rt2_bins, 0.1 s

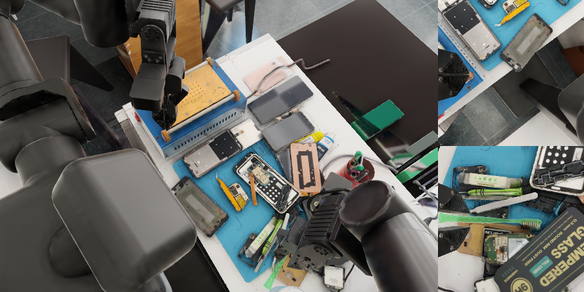R 286 -167 57, -17 -8 -98, 44 -90 0, 18. L 206 211 178, -20 -15 -97, -79 61 7, 0. Camera 136 -122 791, 21 33 -92, 85 -53 0

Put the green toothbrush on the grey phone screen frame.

0 128 128 121 128 128 128 210 128 128 128 128 128 128 255
